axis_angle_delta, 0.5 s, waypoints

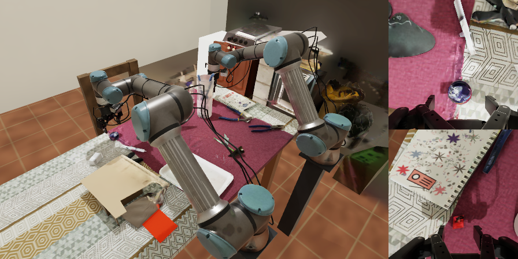R 747 -269 58, 0 0 -100, -51 86 0, 54. L 836 409 68, 1 0 -100, -25 97 0, 88. Camera -199 759 875, 57 -52 -63, -67 -74 0

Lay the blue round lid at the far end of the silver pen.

right position: 0.0 0.0 0.0
left position: 0.6 0.5 -2.3; rotation: -0.26 0.55 0.79 0.9
